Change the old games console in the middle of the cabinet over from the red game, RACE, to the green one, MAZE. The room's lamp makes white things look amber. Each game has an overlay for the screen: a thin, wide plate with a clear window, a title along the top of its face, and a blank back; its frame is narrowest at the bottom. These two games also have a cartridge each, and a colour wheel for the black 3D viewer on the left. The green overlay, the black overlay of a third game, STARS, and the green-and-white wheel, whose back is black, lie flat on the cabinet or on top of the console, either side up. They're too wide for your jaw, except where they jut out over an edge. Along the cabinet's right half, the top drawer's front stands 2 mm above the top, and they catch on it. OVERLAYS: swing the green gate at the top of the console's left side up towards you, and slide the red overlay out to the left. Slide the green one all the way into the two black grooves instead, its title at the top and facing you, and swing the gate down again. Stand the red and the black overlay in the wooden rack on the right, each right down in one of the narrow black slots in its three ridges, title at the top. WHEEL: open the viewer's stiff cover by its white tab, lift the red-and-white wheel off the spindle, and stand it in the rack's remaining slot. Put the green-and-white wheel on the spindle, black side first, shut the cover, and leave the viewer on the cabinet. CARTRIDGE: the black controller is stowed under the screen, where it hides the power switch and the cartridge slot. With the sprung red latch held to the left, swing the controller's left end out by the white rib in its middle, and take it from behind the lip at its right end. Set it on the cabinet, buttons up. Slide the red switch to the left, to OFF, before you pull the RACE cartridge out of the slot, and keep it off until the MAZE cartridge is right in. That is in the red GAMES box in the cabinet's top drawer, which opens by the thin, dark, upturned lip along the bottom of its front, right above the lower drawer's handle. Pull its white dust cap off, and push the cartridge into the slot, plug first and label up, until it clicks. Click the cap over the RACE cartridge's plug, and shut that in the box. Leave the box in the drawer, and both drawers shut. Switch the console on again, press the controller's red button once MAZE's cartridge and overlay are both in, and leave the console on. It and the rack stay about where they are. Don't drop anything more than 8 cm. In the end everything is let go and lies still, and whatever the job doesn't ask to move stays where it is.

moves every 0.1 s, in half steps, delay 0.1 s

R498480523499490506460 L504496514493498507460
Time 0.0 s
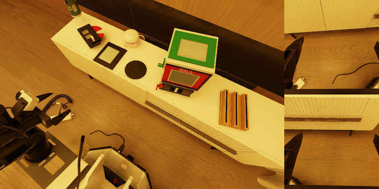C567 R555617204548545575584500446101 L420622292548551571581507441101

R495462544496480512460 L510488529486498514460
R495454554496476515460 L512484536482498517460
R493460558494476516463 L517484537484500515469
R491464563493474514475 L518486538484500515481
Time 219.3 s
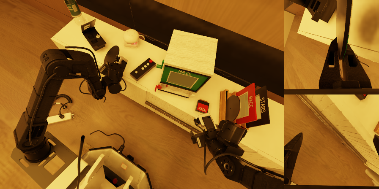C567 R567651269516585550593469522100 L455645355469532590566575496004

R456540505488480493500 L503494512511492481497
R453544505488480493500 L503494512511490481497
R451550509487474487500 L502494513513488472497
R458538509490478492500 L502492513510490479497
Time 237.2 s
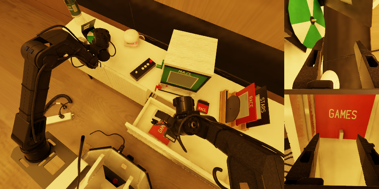C567 R528654272483598512553499585051 L443629391471524592523408532042

R504510509
R506510508
R502508503
R500506500
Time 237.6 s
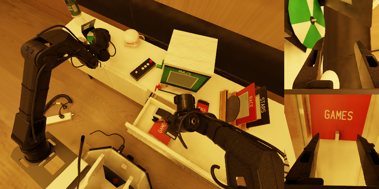C567 R529655274483598512554499584051 L443629391471524592523408532042

R499504498
R499504498
R501504497
R501504497
R499504498
R498504497
R498504497
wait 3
R501506494496514505484 L507478510498514504500
R503510493492530510484 L513456520494530509500
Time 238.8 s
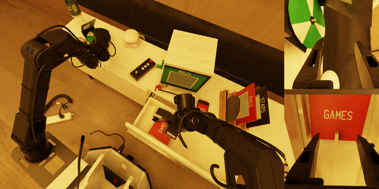C567 R529656274482598512555500583047 L444629391473525593524408532042

R509512492489534509491 L510438522496534508500
R509512492489534509500 L506436520496532508500
R509510492489534509500 L503442519498532511500
R509510492489536509500 L500442519499532510500
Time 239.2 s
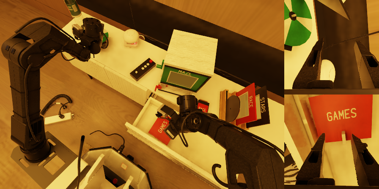C567 R529657273478597510573510568035 L446620394495529595537412529042

R509512492489536509500 L497444517502532511500
R507512493489534509500 L494446516504534509500
R507510493489534509500 L489450517507534510500
R507510493489534509500 L483452518508532509500
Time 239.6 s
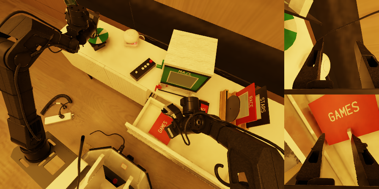C567 R530659272472596510588521543035 L447609397520529593550415516042

R509510492489534509500 L481458522510532508500
R507510493489534509500 L479462523513530508500
R507510493489534509500 L477468527514530507500
R507510493489534509500 L477476530514532507500
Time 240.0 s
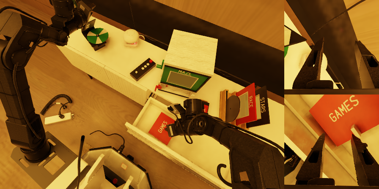C567 R531660271468594510593529521035 L445602400539525588555417499042

R507510493488536510500 L472488530513532506500
R507510493488536510500 L470492532514530503500
R508510494489534509500 L468500528514530503500
R507510493488534508500 L469508525514532503500
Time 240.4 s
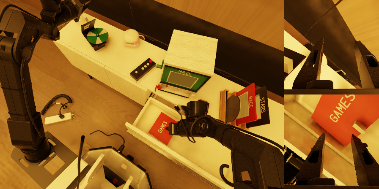C567 R532662270464592512592538491035 L440599405562518577554420475042

R507508493487534509500 L467520522512534504500
R507508493488532510500 L467528519509534503500
R508508494488534510500 L466540513508532504500
R508510494487534509500 L467548508506534506500
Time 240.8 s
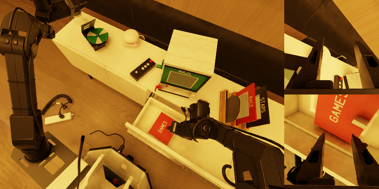C567 R533663270460591514584542465035 L435603407579515559547423457042

R508510494487534509500 L467558500504534507500
R507510496488534510500 L466564496504534509500
R507508493488534510500 L477542498503520505500
R507508493487534509500 L491516504
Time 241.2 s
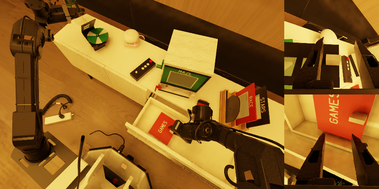C567 R534665269457589516569544442035 L429614406589518541540424448042

R507508493487532509500 L511506495
R507508496487532509500 L526510488
R507508496485534510500 L529518483
R507508496488534510500 L528524481
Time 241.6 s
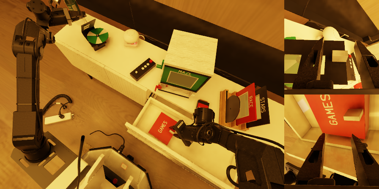C567 R535666269455587518549541423035 L432616405589518541540425446042

R508510494487534509500 L517516489
R508508494485534510500 L508506494
R507506496486532512500 L503498501502500499460
R508508494487532509500 L503498501502500499460
